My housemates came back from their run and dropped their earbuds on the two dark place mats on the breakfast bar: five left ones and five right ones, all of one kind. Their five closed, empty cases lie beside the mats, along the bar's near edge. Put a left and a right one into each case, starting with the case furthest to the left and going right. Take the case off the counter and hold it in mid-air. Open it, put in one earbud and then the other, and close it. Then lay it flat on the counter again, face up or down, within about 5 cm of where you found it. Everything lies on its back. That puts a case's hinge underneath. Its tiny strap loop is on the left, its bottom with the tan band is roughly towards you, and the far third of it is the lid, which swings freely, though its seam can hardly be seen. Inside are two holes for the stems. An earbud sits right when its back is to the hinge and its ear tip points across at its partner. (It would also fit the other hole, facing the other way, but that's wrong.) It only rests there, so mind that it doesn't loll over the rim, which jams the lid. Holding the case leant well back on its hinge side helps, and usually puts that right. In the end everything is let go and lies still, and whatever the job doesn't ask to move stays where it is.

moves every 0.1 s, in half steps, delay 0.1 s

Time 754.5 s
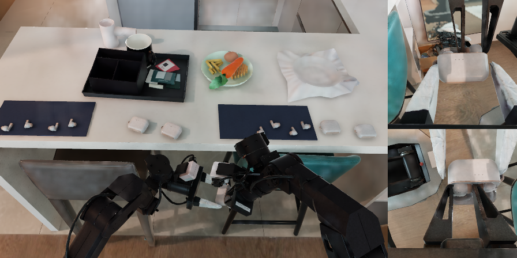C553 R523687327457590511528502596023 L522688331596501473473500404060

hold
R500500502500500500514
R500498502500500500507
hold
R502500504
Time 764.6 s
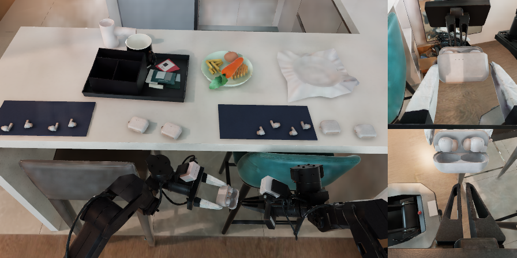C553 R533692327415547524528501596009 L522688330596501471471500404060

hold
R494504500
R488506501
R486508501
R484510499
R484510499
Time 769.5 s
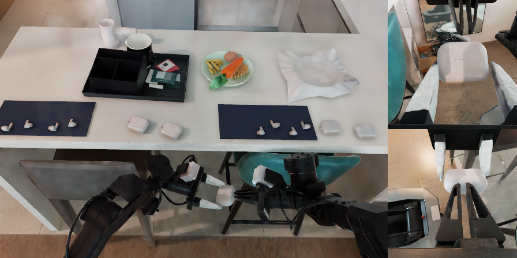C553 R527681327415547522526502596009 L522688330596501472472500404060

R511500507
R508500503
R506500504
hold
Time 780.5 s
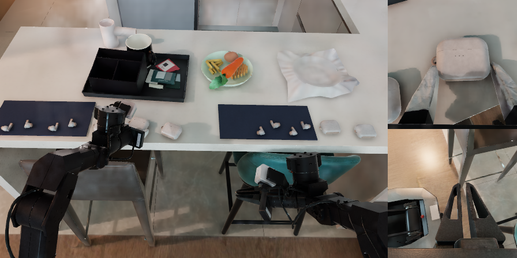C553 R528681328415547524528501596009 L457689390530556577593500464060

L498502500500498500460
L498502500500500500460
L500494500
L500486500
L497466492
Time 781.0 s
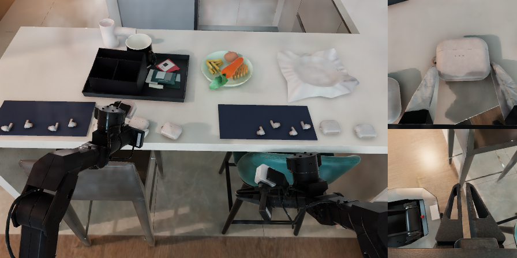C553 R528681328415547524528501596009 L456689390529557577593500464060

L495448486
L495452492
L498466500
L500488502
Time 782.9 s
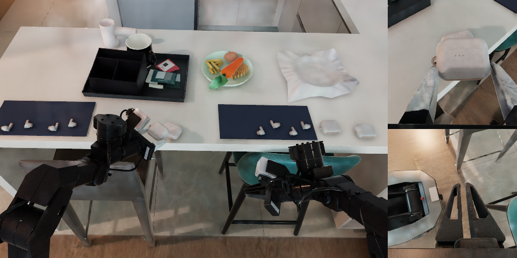C553 R534678329426564523530501595009 L475677373562541567573500432059

R516486505497502486500 L561504456507530489490
R516488505497502486500 L561508456507530489490
R516488505497502486500 L561510458505530492490
R514490505495502486500 L561514458505532492490
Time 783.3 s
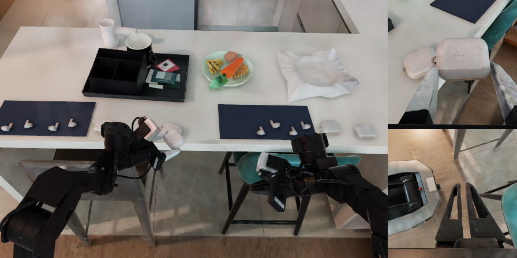C553 R537675329433571523532500595009 L487676365578531555557501418059

R514492505495502486500 L561512458505532490490
R514492505495500486500 L559514458503530490490
R516492505495500486500 L559514460503530488490
R516492505495502486500 L561514460503530488490
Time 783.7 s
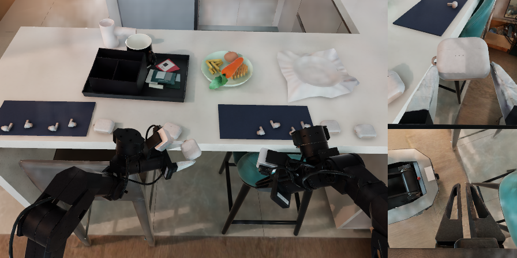C553 R540673330441578521532499595009 L500676357590523537538502407059

R516492505495502486500 L562514462501530488490
R515492507495502486500 L564512462501530488490
R515494507495502486500 L564510462503530488490
R515494507495500486500 L564512462501532488490
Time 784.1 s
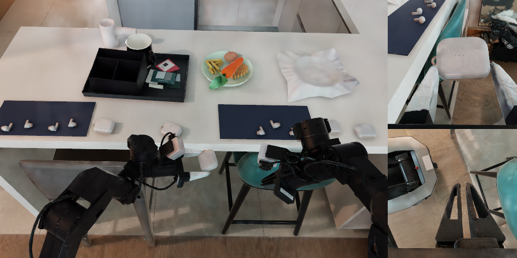C553 R544670331449584519534499594009 L511678350597514518518501402059

R509498507493500486500 L564514464501532488490
R505500508495502486500 L562514466501530486490
R494510506495502486491 L562516466499530486490
R484514501493500486491 L564520466499530488490
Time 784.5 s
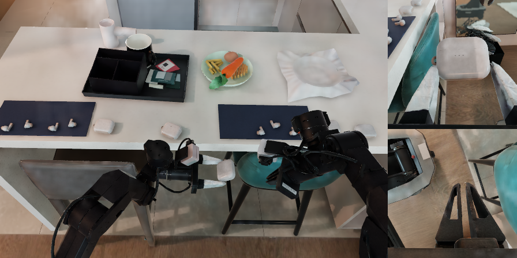C553 R547670332459590518536498593000 L525679342600503494494501400059

R484512499495498492500 L560520470499528488490
R490508499 L550518475499524490490
R496504500 L541518479499520492490
R496502498 L523512488500512496490
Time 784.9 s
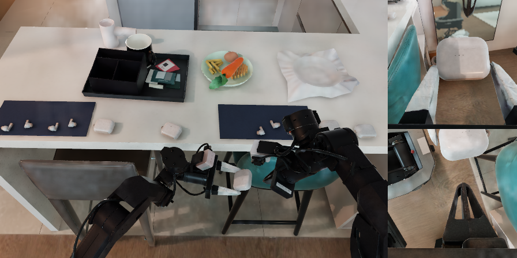C553 R545671332462591516535499593000 L534681337598496479479501402059

R496502498 L519510491500510496490
R496502498 L519508491498510496490
L519506489500510496490
L517510489500508498490
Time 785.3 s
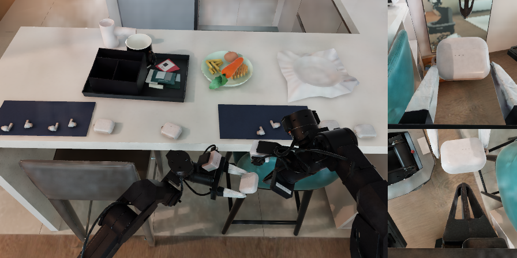C553 R545671332462591515535499593000 L538682335596493472472502404059

L515508491500508498490
L513506491500508496490
L515506491500508496490
L513508491498506498490
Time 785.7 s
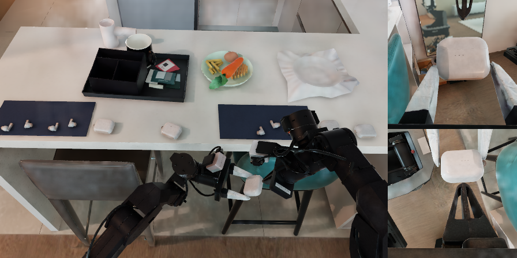C553 R545671332462591515535499594000 L541683334594491467467502406059

L508506493
L504504496
hold
hold
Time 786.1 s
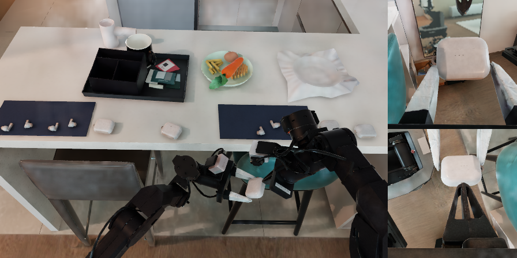C553 R545671332462591515535499594000 L542684333593490466466501406059

hold
R492508505
R483516509500498502500
R481526509
R484534507498498502500
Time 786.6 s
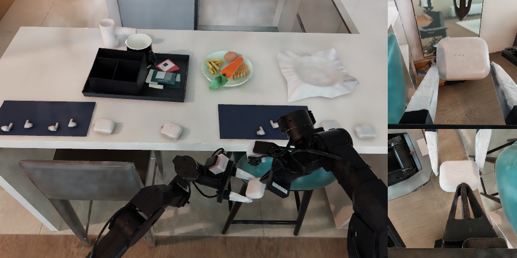C553 R543673333462591516535498594000 L542684333593490465465501406059

R492526503
R500516498
R504508498
R506504498
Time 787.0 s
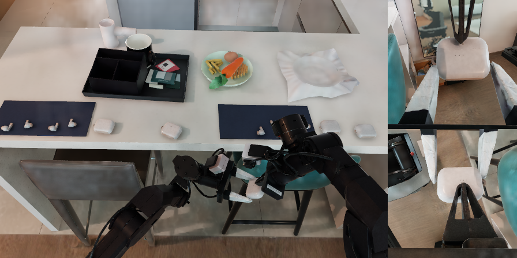C553 R541678334461591514534500594000 L542685333593491465465501406059

R512500495
R516498493 L498496502
R518498493 L498496502
R520498495
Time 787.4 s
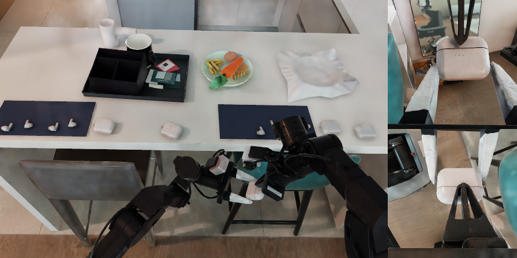C553 R542678333460591514533500594000 L543685332593491464464501407059

R522500495
R522502495
R522504495
R518506495
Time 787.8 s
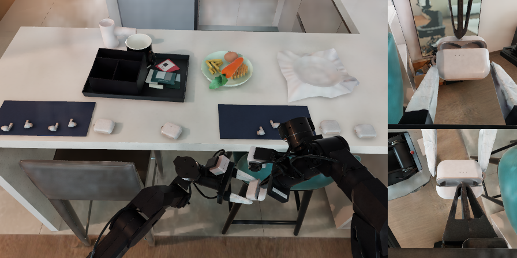C553 R545678332460591515534499594000 L543685332593491464464500407059

R518508497
R516506497
R514494497500500500514
R510480497500500502509
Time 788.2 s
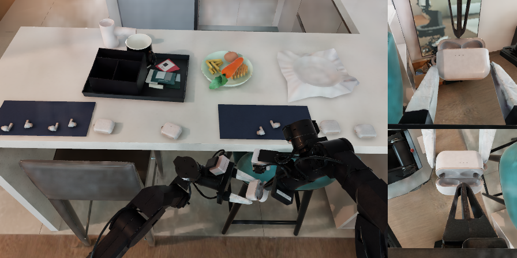C553 R547679331461591514534500594003 L542685332593491464464500407059

R500460502502502502514
R495448508502502502508 L500506502
R495464508502500500505 L500512502
R498488506 L500510502
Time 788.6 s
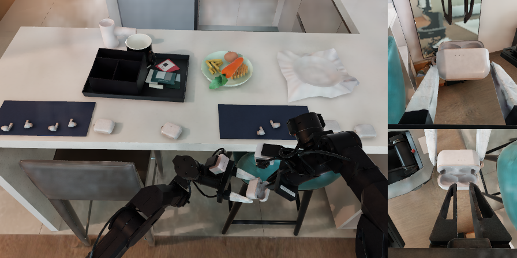C553 R547672332460591515534499594016 L542683332593490464464502407059

L500506500
L500504500
hold
hold
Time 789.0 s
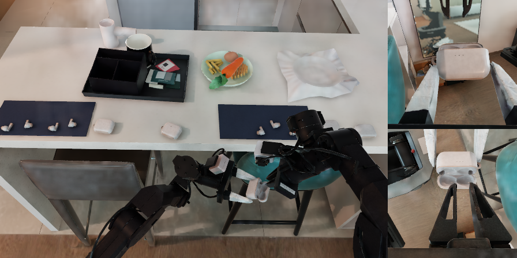C553 R547671332461591515534499594017 L542684332593490464464502407059

hold
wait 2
R509492507502506504500
R517482515503510508500
R524482532507520514508
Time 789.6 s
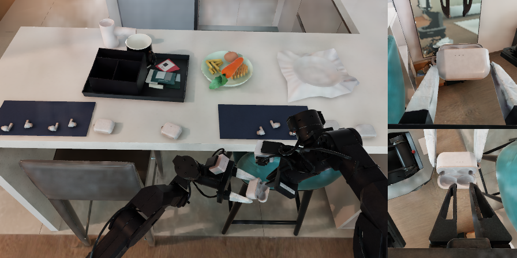C553 R547670333459590516536500593017 L542684332593490464464502407059

R531486550511530519508
R528496554511534521508
R526502552511534519505
R520504553515532519507
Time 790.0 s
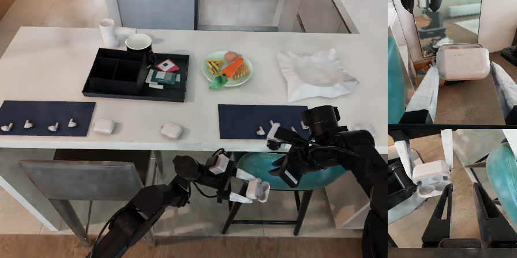C553 R551669344452582532556500583028 L542684332593490464464502407059

R518508553515532519505
R517512551517530517505
R517514551517530515500
R515516551517532515500
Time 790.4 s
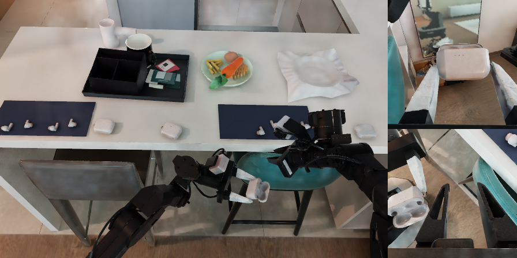C553 R553671353451573549571500571034 L542684332593490464464502407059

R515516551519532515500
R513518551521532513500
R509518549521530511500
R505520550521530511500
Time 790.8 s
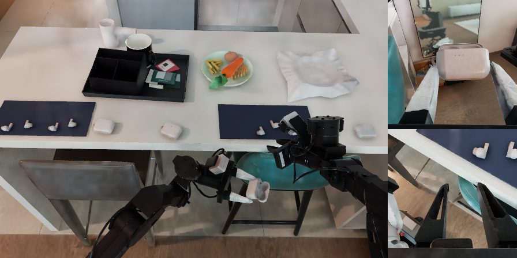C553 R556673365459559569586500551035 L542684332593490464464502407059

R499526548519528509500
R498526526508516505500
R495524522508514503500
R500518526512518503500
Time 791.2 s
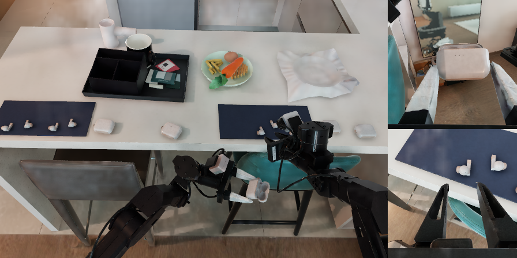C553 R557676373469548582593500536035 L542684332593490464464502407059

R494518526512514503500
R495522516506510504500
R497520512
R497518510
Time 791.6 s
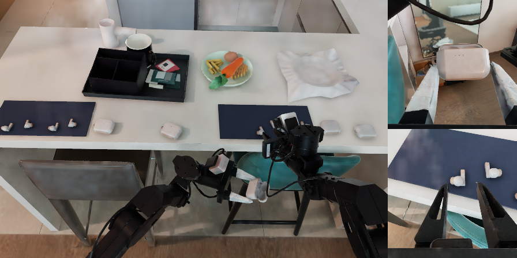C553 R556678378476541588596500527035 L542684332593490464464502407059

R497518510
R497514510
R497512510
R497510510
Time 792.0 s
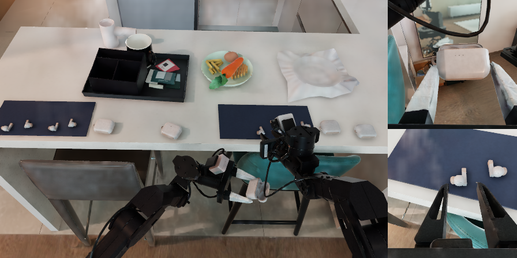C553 R556681379476542588596500527035 L542684332593490464464502407059

R498506506
R498502502
hold
hold
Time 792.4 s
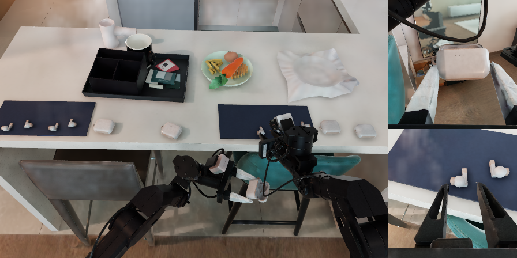C553 R555682380476542588596500527035 L542684332593490464464502407059

R497512510
R491526521500504500500
R490538525
R487540521
R495526514
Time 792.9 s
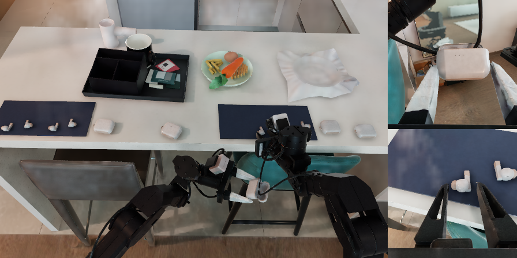C553 R554686384477542588597500525035 L542684332593490464464502407059

R499516508
R498508506
R500506504500500500465
R500506500500500500465
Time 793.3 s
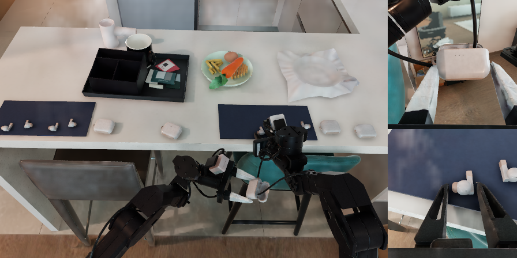C553 R553688386477541588597500525029 L542684332593490464464502407059

R500504500500500500477
R500506500498500500477
R500504500498500500477
R500496498
R500490498
R500476498
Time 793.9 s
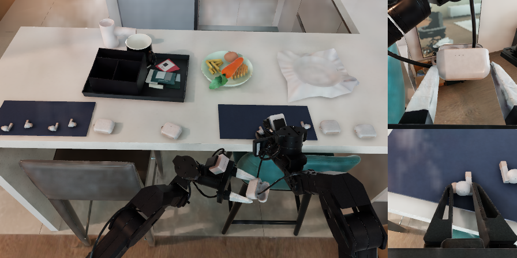C553 R553688386477541588597500525023 L542684332593490464464502407059

R500468500
R500474500
R500478502
R500486500
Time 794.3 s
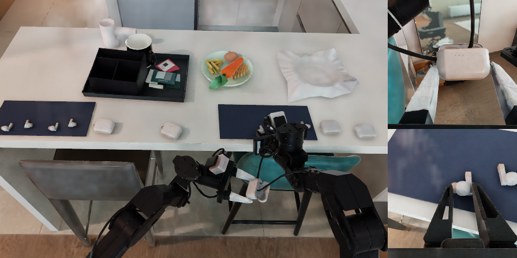C553 R553686386477543587597500525023 L542684332593490464464502407059

R500490500
R500490500
R500490500
R500494500
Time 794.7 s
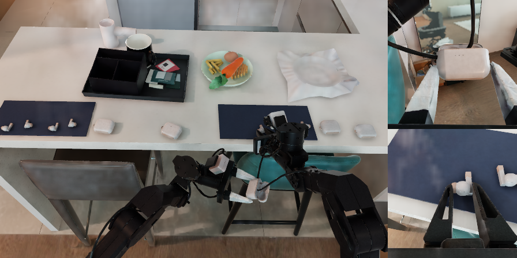C553 R553686386477543588597500525023 L542684332593490464464502407059

hold
hold
hold
R497498484496492498490
R494496470490484497490
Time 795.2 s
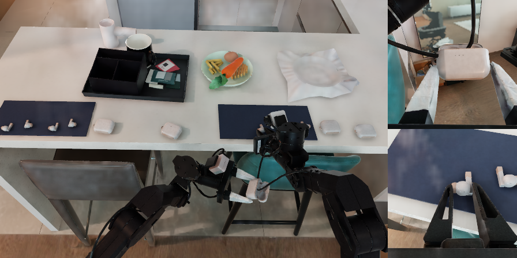C553 R553685385476543587597500526023 L542684332593490464464502407059

R495492452485476493490
R498490444481474491490
R504488440481474491490
R504484442481472491490
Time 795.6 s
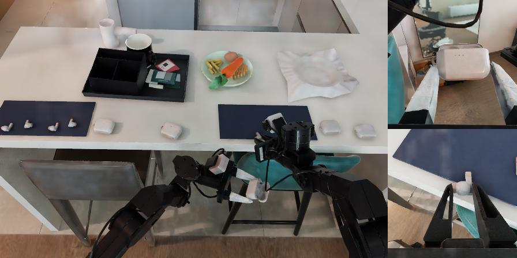C553 R550684376464553576590500543023 L542684332593490464464502407059

R506480443483472489490
R508478445483474489490
R508476443485474489490
R508474445485472487490
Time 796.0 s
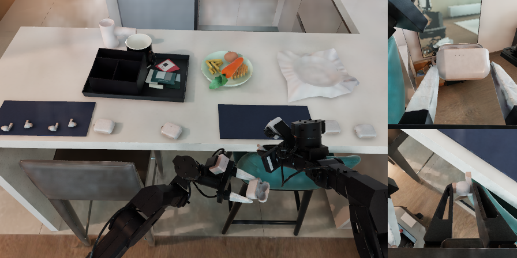C553 R549682363454565560579500561023 L542684332593490464464502407059

R510472447485472487490
R513472449485474487490
R515472449487474485490
R515472449489472485490
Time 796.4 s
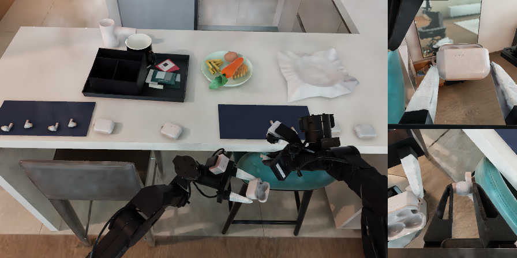C553 R550677352450576542564499577023 L542684332593490464464502407059

R514474447489472485490
R513478449489474483490
R508488469491486491490
R502498474493486490490
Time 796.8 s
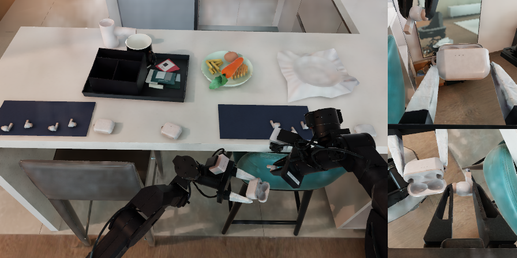C553 R552671341452583528548498588023 L542684332593490464464502407059

R500508468493482488490
R498508466493482488490
R495506478495488492490
R491510491496494496490
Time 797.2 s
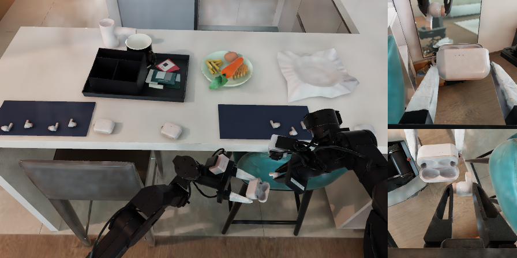C553 R553671336456588520539499592023 L542684332593490464464502407059

R490516497498494496490
R490520497498494496490
R490522497498494496490
R492522497496494496490
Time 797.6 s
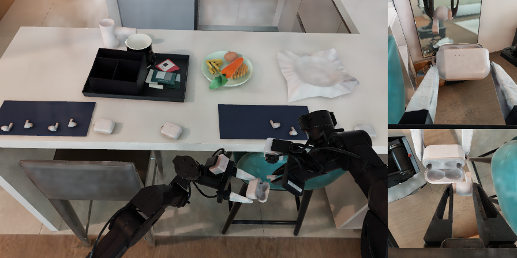C553 R551673335457589518536498593023 L542684332593490464464502407059

R492522497496494496490
R492522497496496496490
R494516496
R496512498
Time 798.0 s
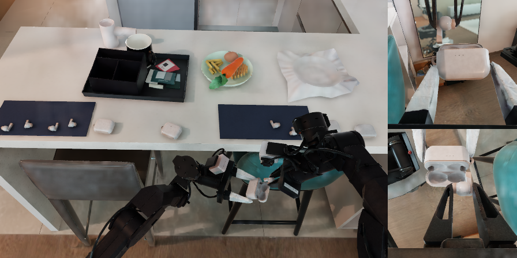C553 R550675334458590516533499594023 L542684332593490464464502407059

R500508500
R500508500
R500508498
R500508498
R500506500
R500504500
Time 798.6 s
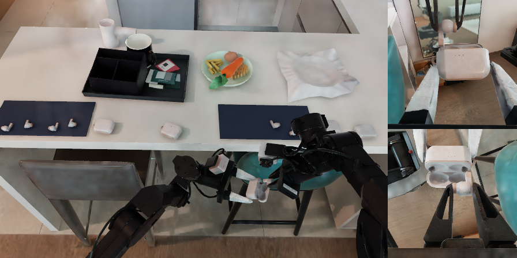C553 R550676334459590515533499594023 L542684332593490464464502407059

hold
hold
hold
R496502496
R494506494
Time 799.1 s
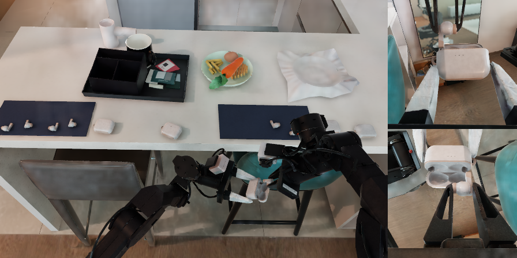C553 R550676334459590515533500594023 L542684332593490464464502407059

R492508497
R490510501
R494510506
R498512506
